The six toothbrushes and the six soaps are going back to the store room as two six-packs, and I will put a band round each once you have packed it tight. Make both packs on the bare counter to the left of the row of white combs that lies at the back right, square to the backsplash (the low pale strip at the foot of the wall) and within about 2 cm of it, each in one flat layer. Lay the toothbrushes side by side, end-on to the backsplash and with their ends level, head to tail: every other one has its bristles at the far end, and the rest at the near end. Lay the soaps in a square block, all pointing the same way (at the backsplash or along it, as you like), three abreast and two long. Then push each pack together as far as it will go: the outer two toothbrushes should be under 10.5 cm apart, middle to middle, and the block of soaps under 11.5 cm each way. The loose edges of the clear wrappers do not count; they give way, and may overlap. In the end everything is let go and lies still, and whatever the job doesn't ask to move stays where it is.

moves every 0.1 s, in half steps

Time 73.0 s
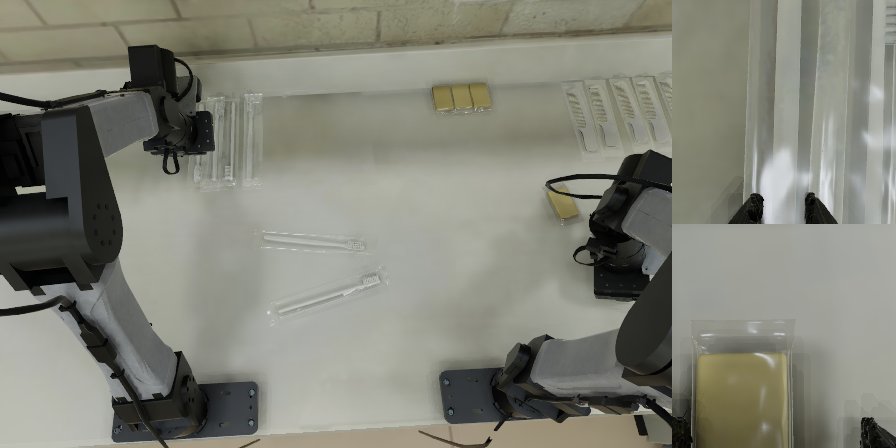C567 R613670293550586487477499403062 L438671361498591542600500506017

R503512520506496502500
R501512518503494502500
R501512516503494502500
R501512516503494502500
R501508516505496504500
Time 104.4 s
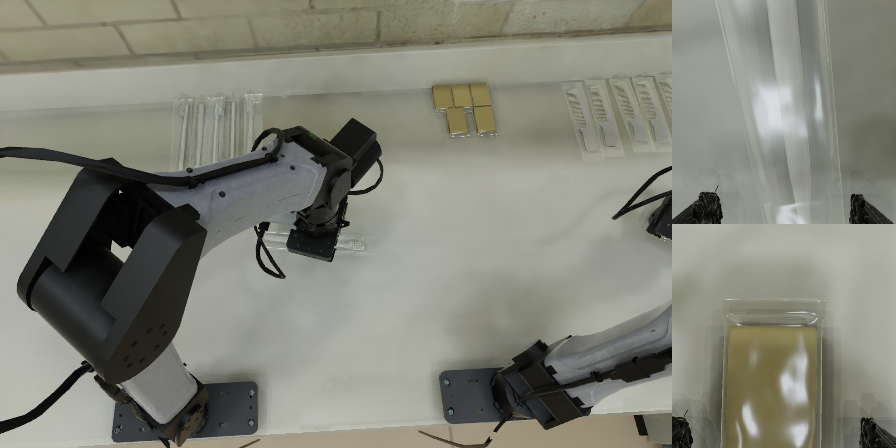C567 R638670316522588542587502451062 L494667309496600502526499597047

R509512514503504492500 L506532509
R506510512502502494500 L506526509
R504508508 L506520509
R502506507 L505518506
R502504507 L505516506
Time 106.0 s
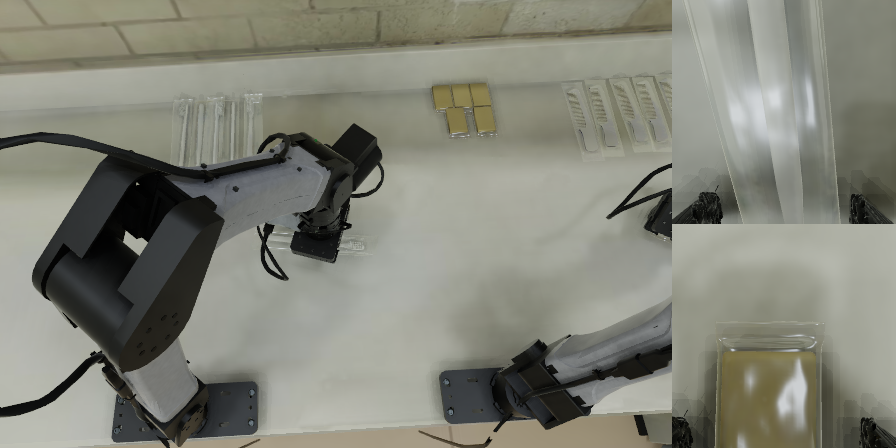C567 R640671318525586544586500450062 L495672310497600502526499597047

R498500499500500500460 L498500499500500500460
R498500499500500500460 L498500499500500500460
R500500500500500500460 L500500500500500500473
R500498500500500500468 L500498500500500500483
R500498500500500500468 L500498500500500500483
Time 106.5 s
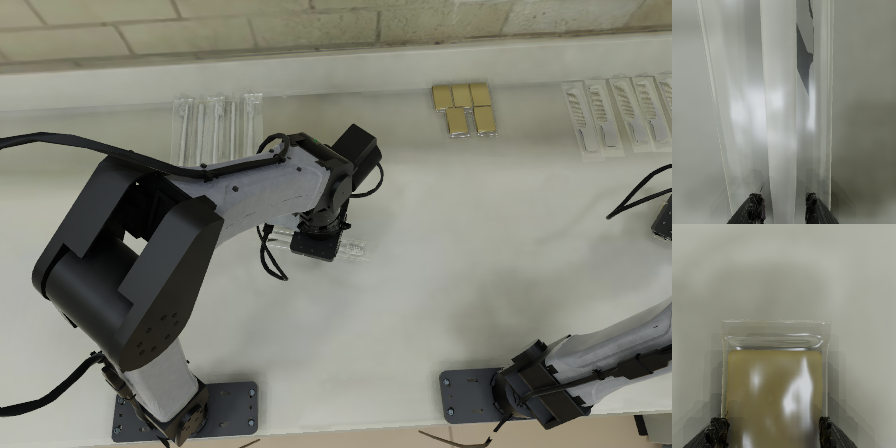C567 R640671318525586544586500450034 L495672310497600502526499597017

R500498500500500500468 L500500500500500500483
R500484500 L500486500
R500470500 L500470500
R493448502 L493448502500504500490
R485424507500498500490 L489424505
R465418521501494498490 L473414520501514498490
R450418535502490497490 L462410532504524498490
R457440528504492498490 L466430522504522498490
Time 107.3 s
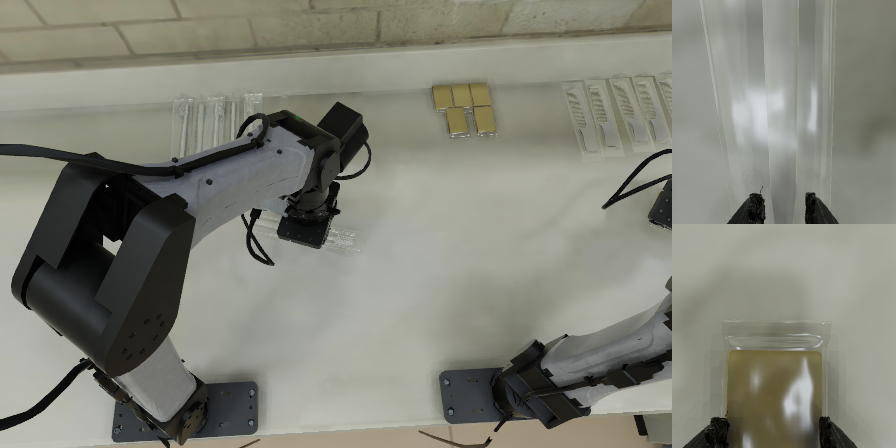C567 R634664320523587543588500453034 L491665312497600501528500596017

R452452524503492500490 L461436519503528500490
R443458523500494500490 L459434522503532500490
R431456526500492500490 L452426532506534499490
R417462531500488500490 L447428538506536499490
R418470527500490503490 L447434535506538499490
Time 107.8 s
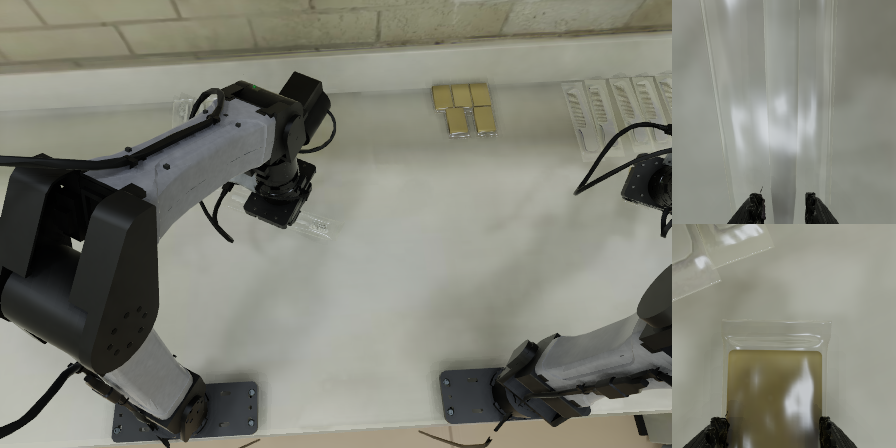C567 R622658329520586547592500461034 L482659318497600499541502591017

R422478522499492502490 L448442534506540499490
R422482522499492502490 L448450534506540499490
R422484525499492502490 L450456535506542499490
R424484526500492500490 L450460538507542500490
R427486526500492500490 L450464538507542500490
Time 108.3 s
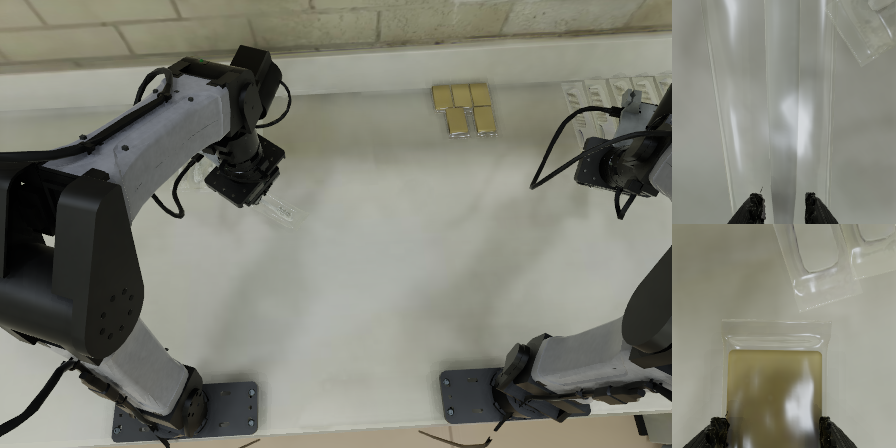C567 R604657336513587548596501471034 L470656324498600500558501581017

R427484526501492498490 L449468539504542501490
R430482528501494498490 L449472539504540501490
R429480529503494500490 L450478540503540502490
R432480532504494498490 L450482538500542503490
R434480536504494498490 L449482539500542503490
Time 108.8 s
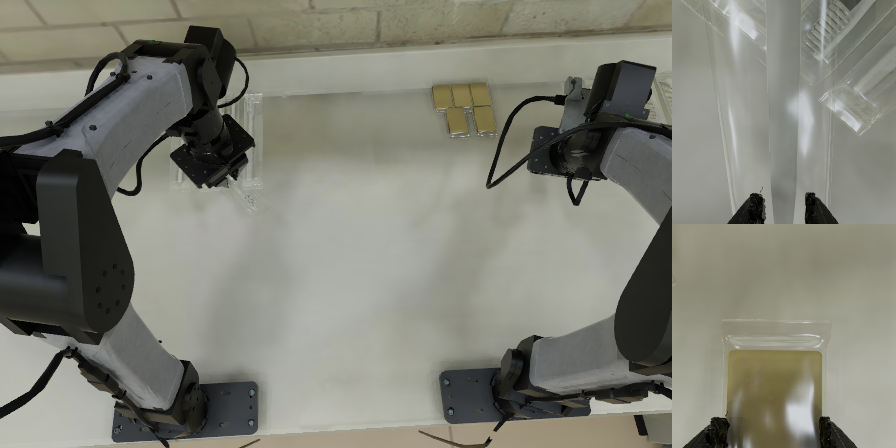C567 R585658343507587548598501482034 L457654332498600502575500567017

R433480540504494498490 L448482541502540501490
R434482546504494498490 L449482539502540501490
R436482553504494498490 L450482538502540501490
R438484554504492498490 L452484539503540500490
R437488555507492498490 L450484540503540500490
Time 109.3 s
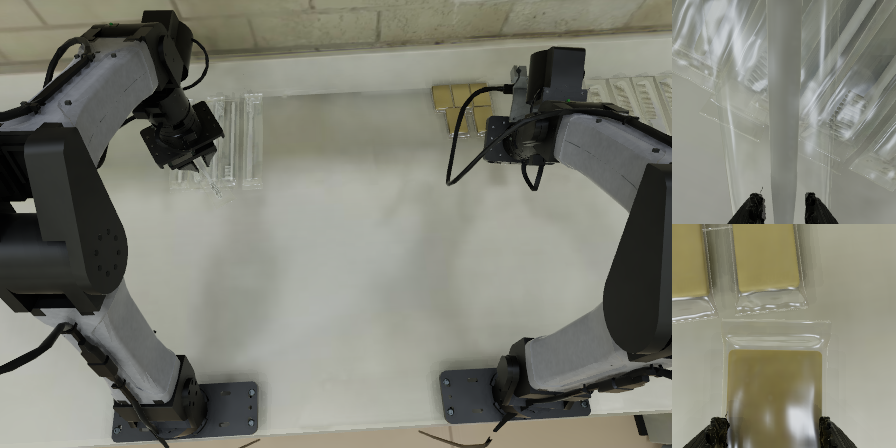C567 R569659349503588548600501492034 L445654339498600502586501551017

R435490554507492498490 L450486540503540500490
R434492556507492498490 L452490542502540501490
R434488563508492499490 L450492540502540501490
R434484566511494498490 L452494542502540501490
R434486566511494498490 L444496543503544500490
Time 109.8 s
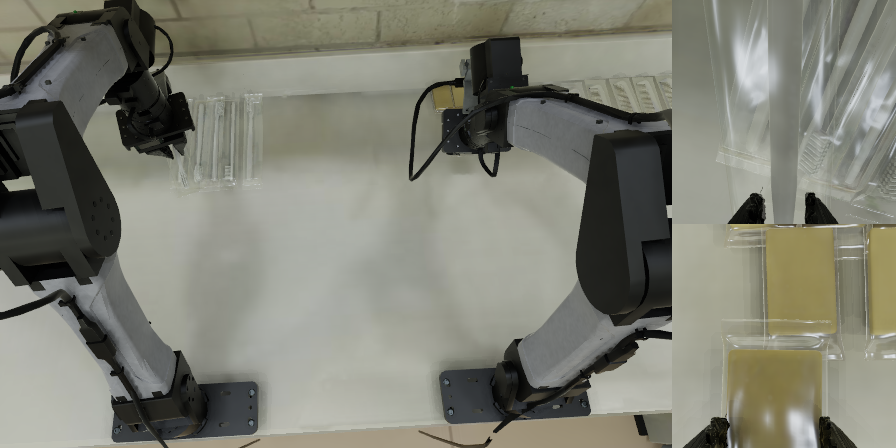C567 R553662356499589546600501502034 L434656346498600503595501532017

R433488565510492500490 L437498548503546500490
R453484554510496500490 L452496539503538500490
R480502550510500500490 L457494538501538498490
R503522547510504500490 L461494536501538498490
R510530547510504500490 L476512537501530498490
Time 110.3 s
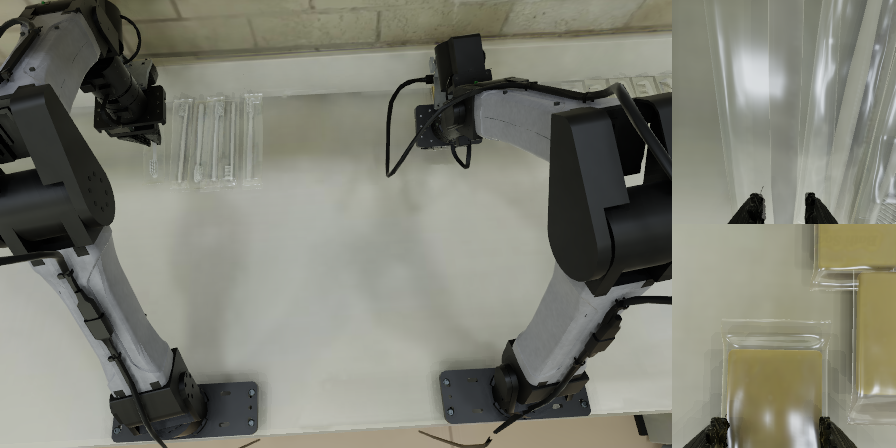C567 R545667361496589546600501506034 L423659354499600503599501512017

R508522546511502498490 L490528527501520498490
R508506543513502499490 L506534519501512498490
R509494542513502499490 L509530524506508499490
R510494537508502499490 L508526526507506500490
R511496533507502498490 L508526523506504499490
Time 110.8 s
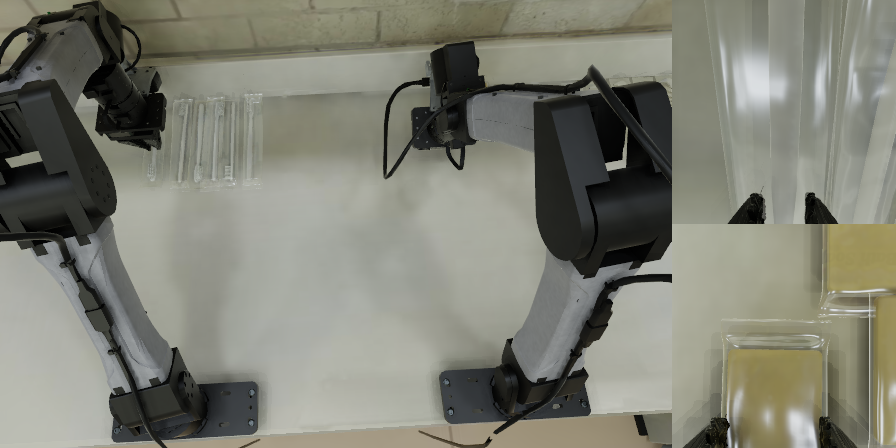C567 R544671365496588548600501506034 L421665355499600501600501508017

R510496530 L507526520506504499490
R512496524 L509518519506504499490
R512496524 L510514517506504499490
R512498524 L510516517506504499490
R511498525 L509520514506504499490
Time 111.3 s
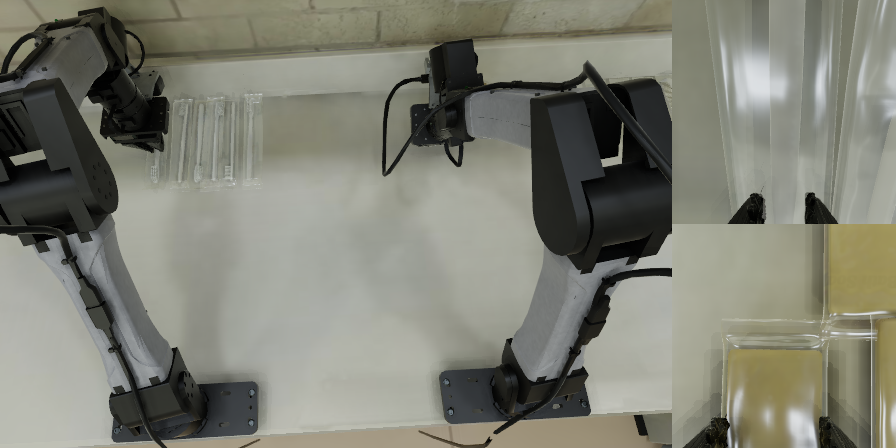C567 R544671366496587549600501506033 L421669356499600502600501508017

R511498525 L511524513
R513498522 L511516513
R514498518 L510508517506504499490
R514498515 L510504517506504499490
R514498515 L509502514
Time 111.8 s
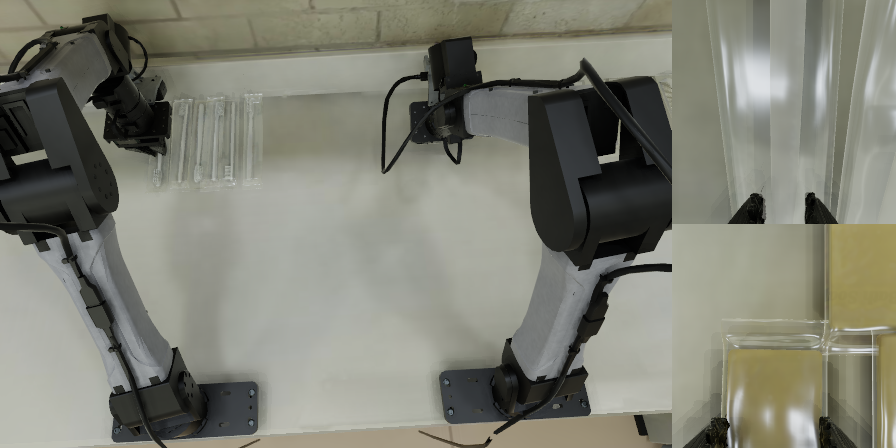C567 R544671368496587550600501506034 L421671355499600502600501508017

R514498515 L509502514
R513498509 L509502514
R509500504 L509502512
R504500501 L508502509
L507498508
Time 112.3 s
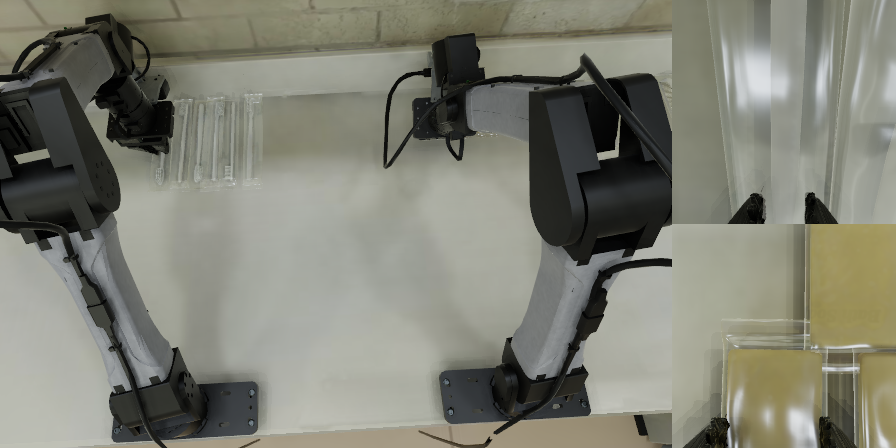C567 R545671370497586550600501505034 L422671357500600503600500506017

L504498505
hold
hold
hold
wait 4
R500498500499500502514 L499498502500500500514
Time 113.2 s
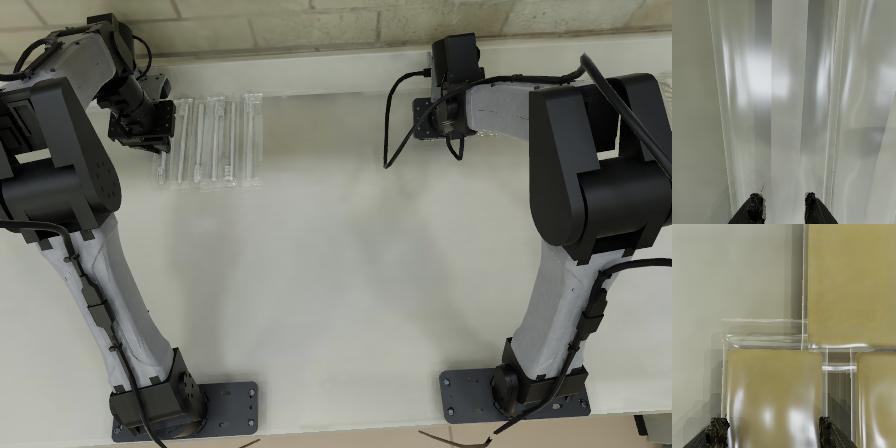C567 R546671370498587550600500505034 L422671357500600504600500506017

R500498500499500502506 L499498502500500500506
hold
hold
L499496502
L499496502
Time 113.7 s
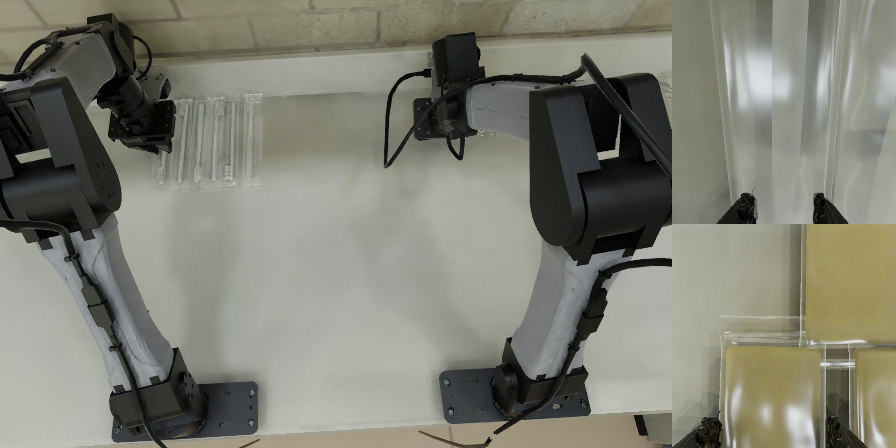C567 R546671369498587549600500505039 L422672357500600504600500506022

hold
R497490500 L498488499
R497480498 L500478497
R496462495 L501462496
R498446493 L501450488
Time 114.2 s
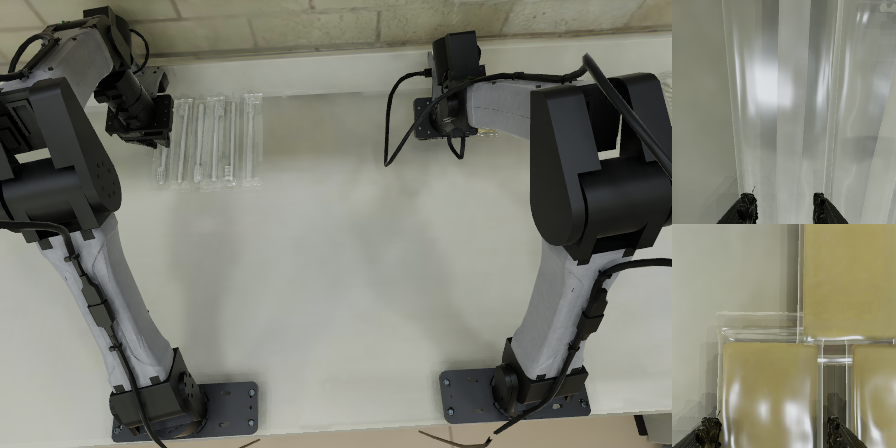C567 R546671369498588548600500505039 L422670359499600505600500506022

R493428492506500502500 L501440486
R490412493510502503500 L502434484496504499500
R487422498513502502500 L500446483496516499500
R486442502513504502500 L499460482496526499500
R486464502513506502461 L497472480494536501540
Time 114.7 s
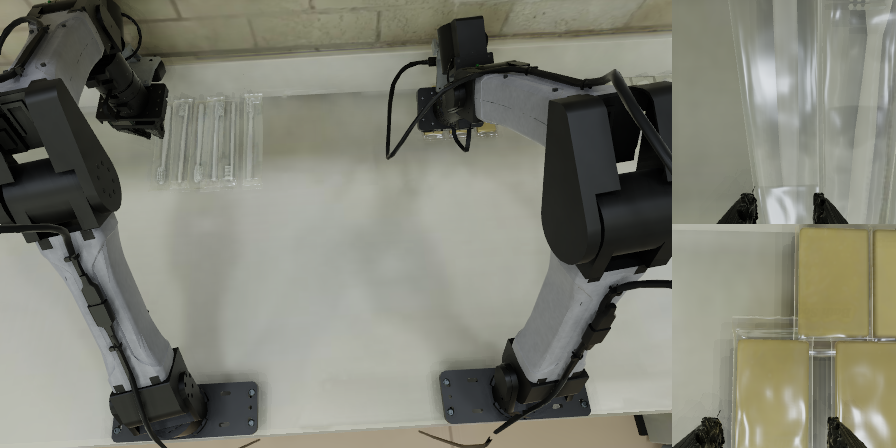C567 R546663368498587549600500504027 L422663359500600504600500498032

R486472502513508502461 L494476481497544500540
R483472503514508501485 L492478484497550500540
R482474504516508502500 L491482486497554500523
R484474505519508501500 L488482486497554500513
R485476504519510501500 L485486487497554500500
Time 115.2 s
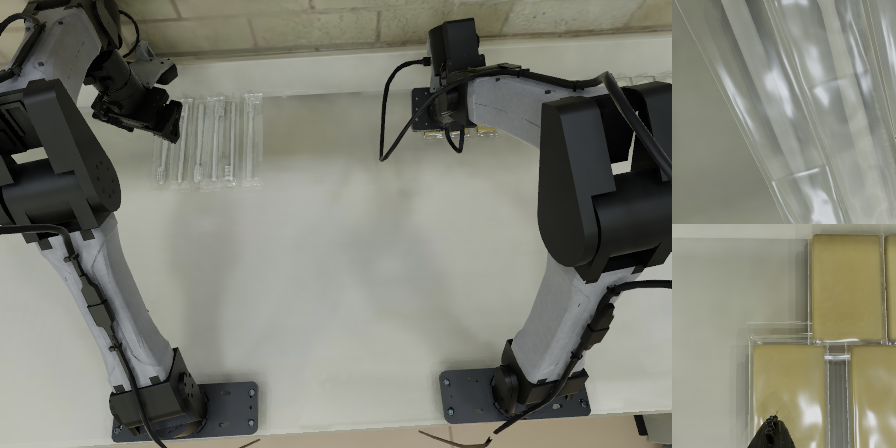C567 R544663368499586551600500503000 L422662359500600504595501470084

R485476504520510503500 L486490485496554502500
R485472507520510503500 L486492485494554501500
R485472507520510503500 L487494483494554501500
R486470509522510504500 L485496484494554501500
R484472508522510504500 L484502481492554501500
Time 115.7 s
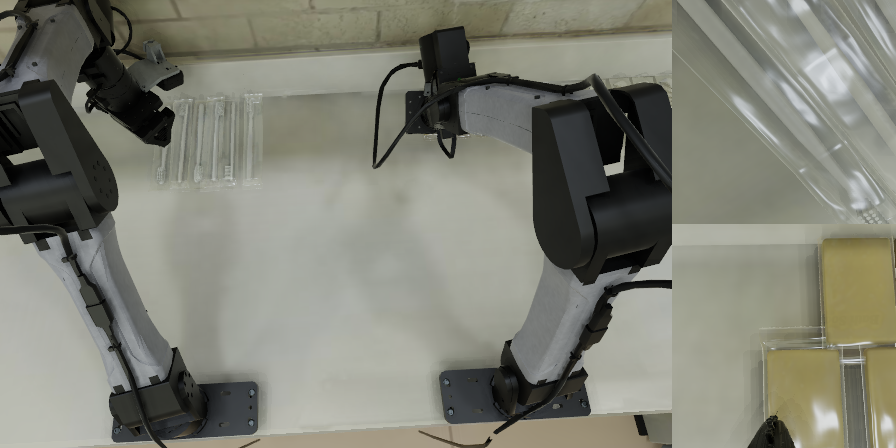C567 R542664369501584555600499500000 L420660359500600505580503440084

R485472507520510503500 L484502481492554501500
R484470508520510503500 L486502482492554501500
R485470507520510503500 L485502479492554501500
R486474505520510503500 L484502481492554501500
R486476505520510503500 L484504481492554501500
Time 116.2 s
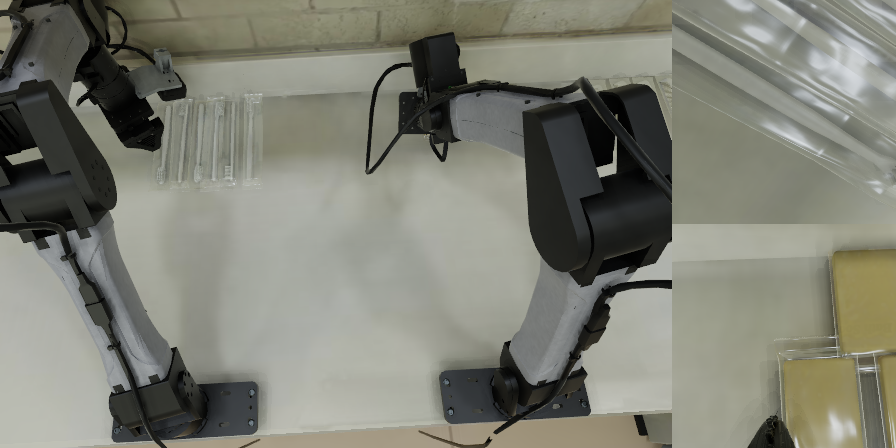C567 R540664370502581559600499498000 L418660360500600504556503417084

R486476505520510503500 L484504481492554501500
R485476507522510504500 L484504478492556501500
R486476505520510503500 L484502478492556501500
R486478505520510503500 L484502478490554503500
R488478506520510503500 L485502479490550503500
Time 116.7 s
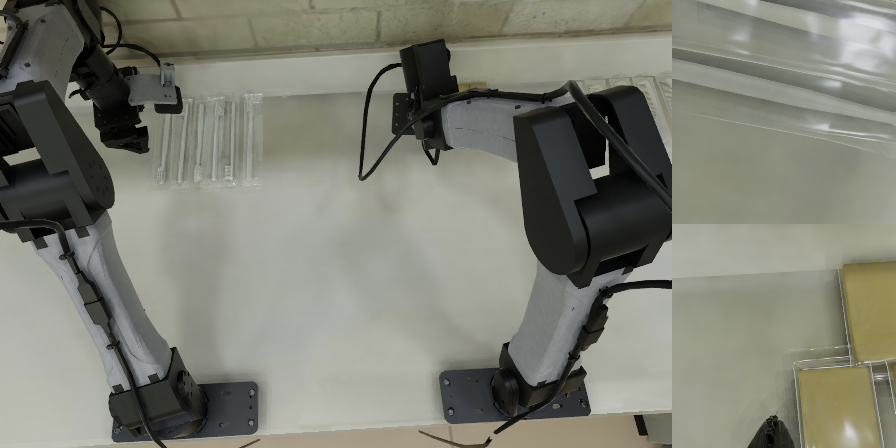C567 R538663370504577563600498495000 L416660360500600504525504403084

R489480505518510503500 L487504478490544503500
R493498502515508503500 L487520478492530501500
R494514501512506504500 L488534476492518501500
R496526499510506503500 L488544476492508501500
R497532498509506502500 L491550478492502501500
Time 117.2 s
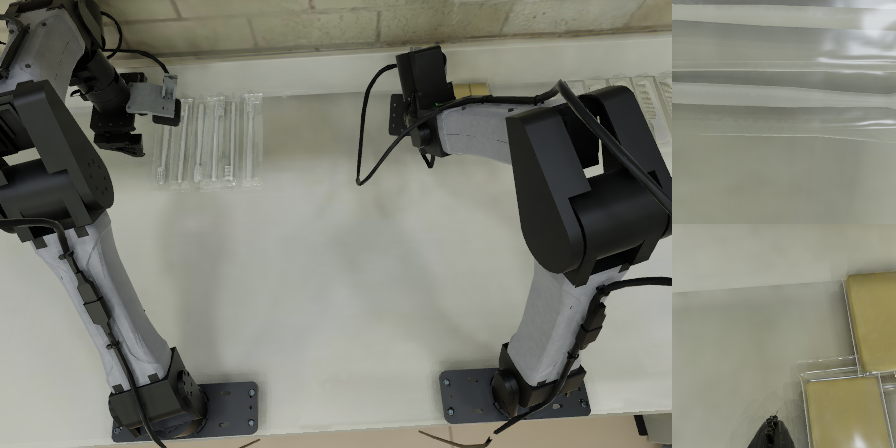C567 R537665371505574567600499493000 L416663359500600503505503400084

R495524496508506503500 L490540483493500502500
R495518496508506503500 L489534485494498501500
R494514498508504503500 L489532485494498501500
R495518496506504502500 L490536483493498502500
R495522494506504502500 L490538480492498501500
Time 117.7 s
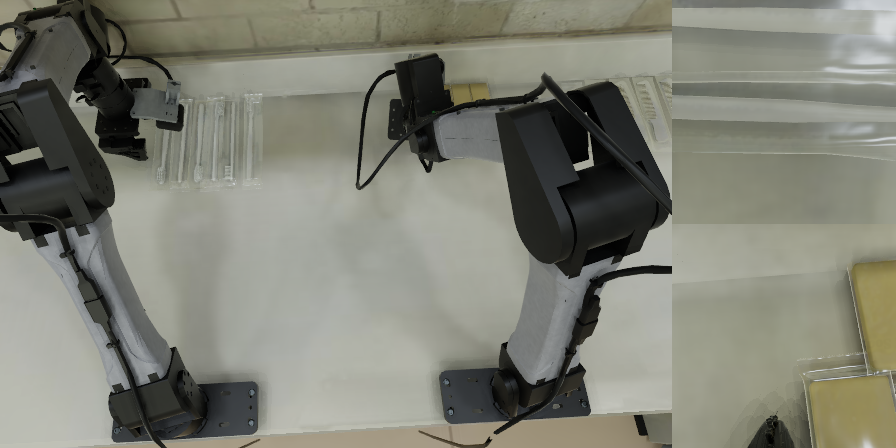C567 R537668372505574567600499493000 L416666360500600504505504400084

R495524494506504502500 L491540478492498501500
R495520494506504502500 L491534478492498501500
R495512494506504502500 L491528478493498502500
R495506494506504502500 L490522480493498502500
R495504494506504502500 L491520478493498502500
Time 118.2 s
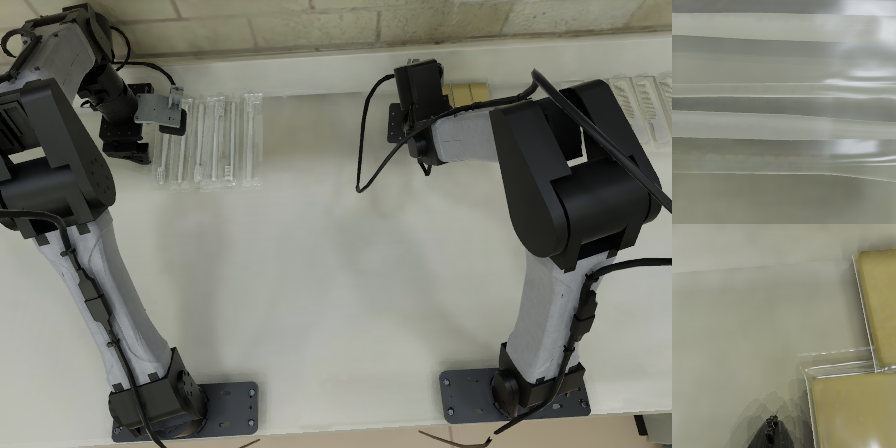C567 R537670372505573568600499493000 L416669360500600503504503400084

R496504492504504501500 L490518480493498502500
R496506492504504501500 L491518478492498501500
R496504492 L490512483494498501500
L492508487
L495506489
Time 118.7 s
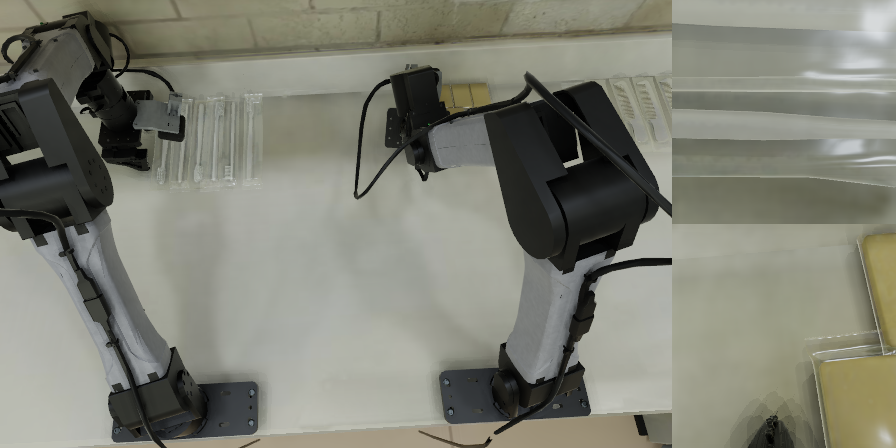C567 R536671371506572569600500492000 L415671357500600500505500400084

R500496503
L500496503
L500494503
L500496503
L500496503
L500494503
L500496503
L500496503
L500496503
L500496503
R506500499 L512496504
R512500501 L522496504
R519500501 L536496504
R524500501 L548496503
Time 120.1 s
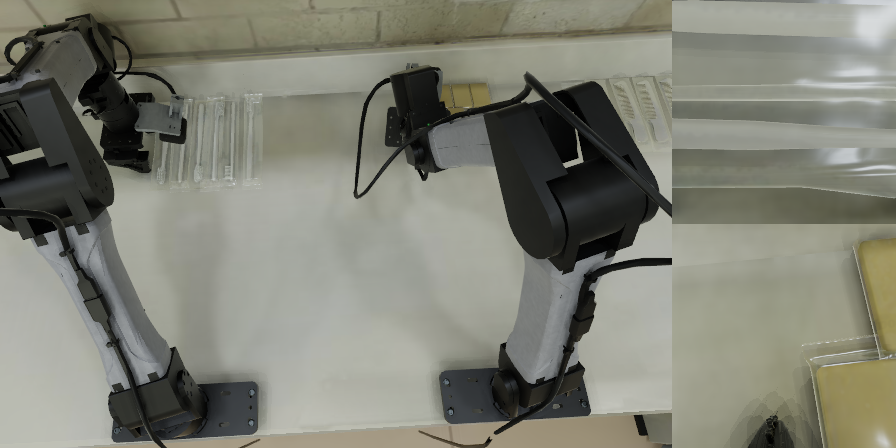C567 R537671371507572569600500491000 L416672357500600500505500400084

R529500501 L559494504
R532498504 L563492502
R530498503 L567492500
R529498501 L566492499501496496500
R521498498499494502500 L551492498501494496500
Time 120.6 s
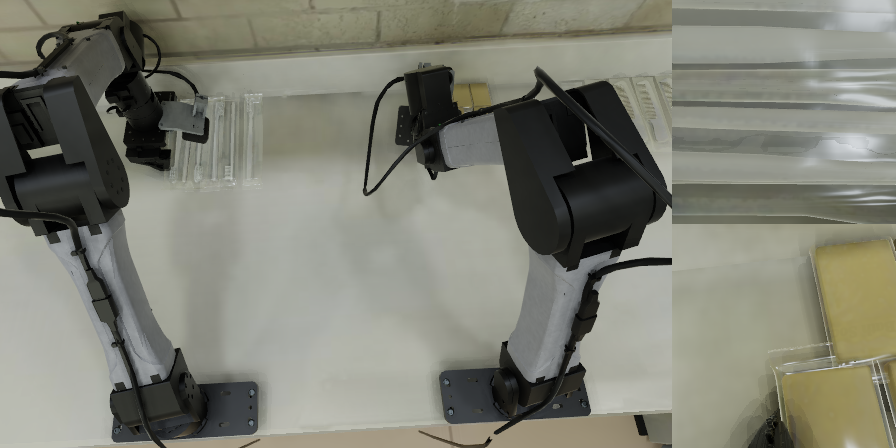C567 R541671372508571570599500489000 L424672358498600500503500400084

R520498497497494500500 L548492498501494496500
R518498496497494500500 L547492497502494494500
R519498494497494500500 L547490497502496494500
R519498494 L547492497500496493500
R519498494 L546490499500496493500
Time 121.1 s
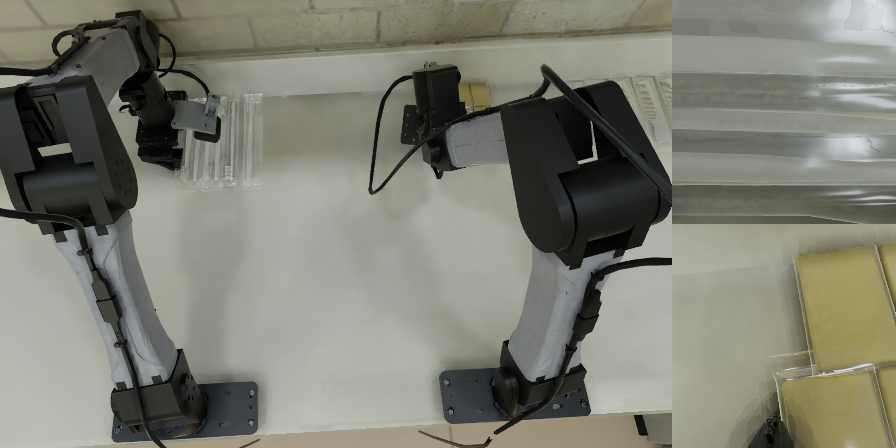C567 R543671372507571570599501490000 L428672358496600500504500400084

R520498493 L544490498500496493500
R520498493 L541490495500496493500
R520498493 L538490496500496493500
R517498490 L531492495500496493500
R514498491 L529490494500496493500
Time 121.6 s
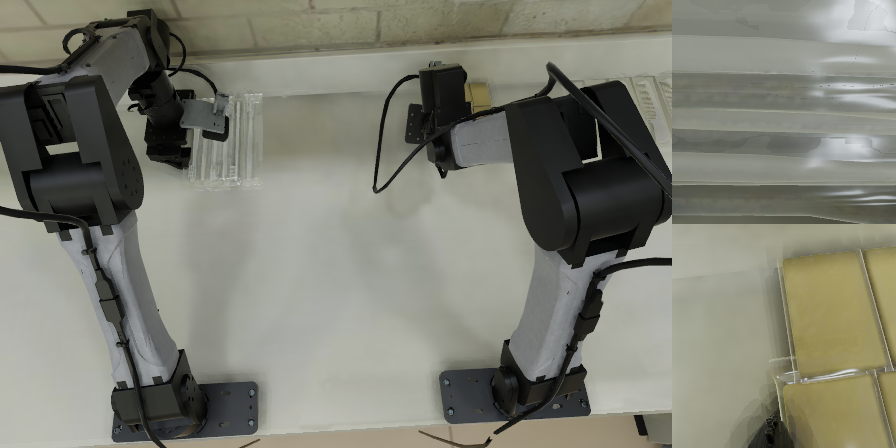C567 R545671373506571570599501490000 L432672359497600500504500400084

R512498491 L526490495500496493500
R510498490 L525490493500496493500
R512498491 L525490493500496493500
R510498490 L525490493500496493500
R505498494 L524492495500496493500
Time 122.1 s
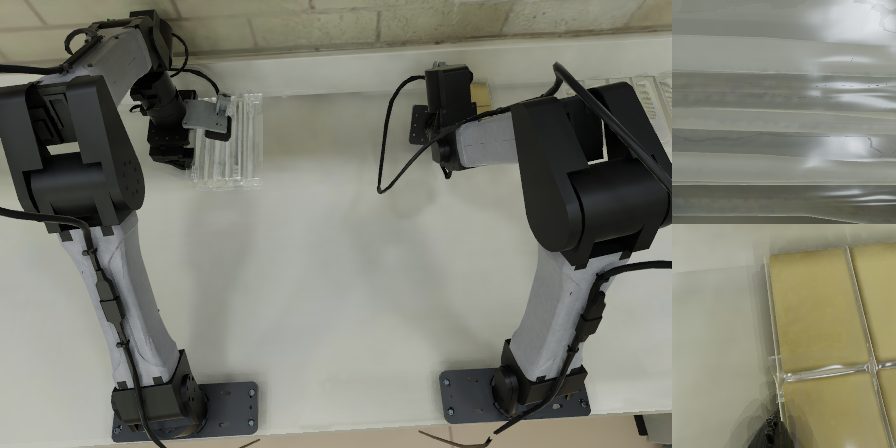C567 R547671372506571570600501491000 L433672358497600499505500400084

R499498494 L517492497
R497498498 L506492499
R497498498 L500492500
R496498499 L496492499
R497498500 L496492499
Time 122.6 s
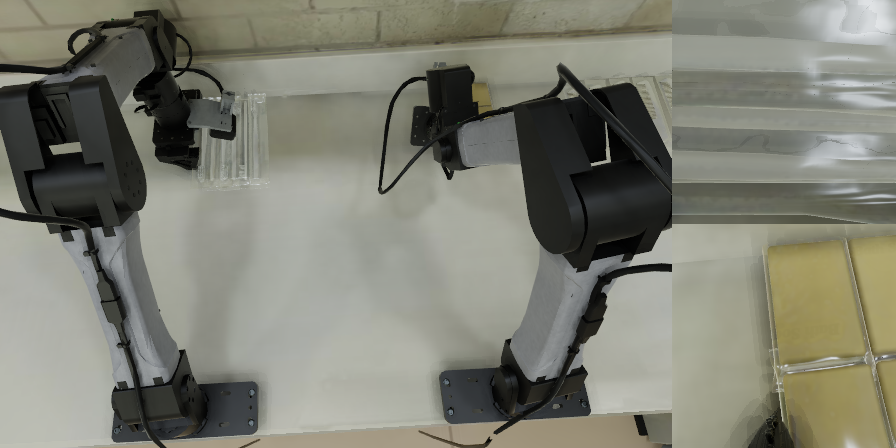C567 R547671371506572569600500491000 L436672358501600500506500400084

R496498502 L494494498
L494496498
L495500496
L495500496
L495500496
L497500498
hold
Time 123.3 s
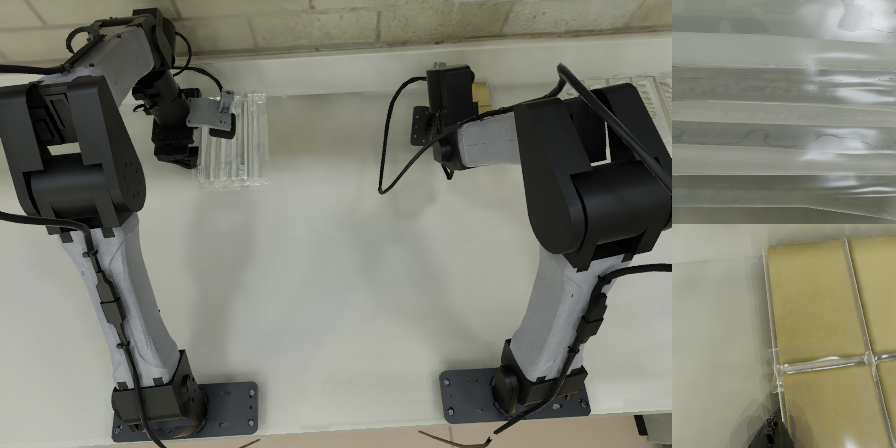C567 R547671371506572569600500491000 L436671358500600500506500400084

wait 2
R490498500 L487500501
R482496501 L477498501
R486486499 L480488500
R487476498 L482478501
R492460497 L489460505
R497442498 L494444508504504501500
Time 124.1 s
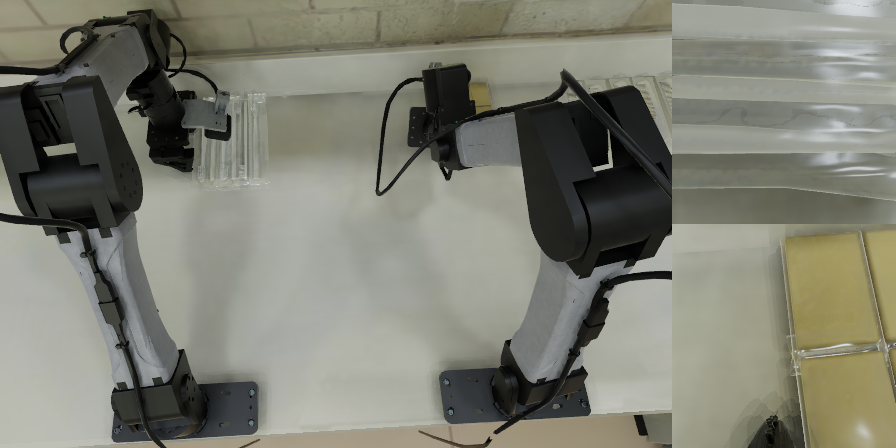C567 R545669370505574567600500493000 L434670356501600497507497400084

R505432494504504501500 L495428514507504500500
R508430489502502501500 L497424510507504498500
R518438489497498500500 L508432506505504486500
R527448490493496500500 L519442501504504478500
R539448491488492499540 L530442497503504465510
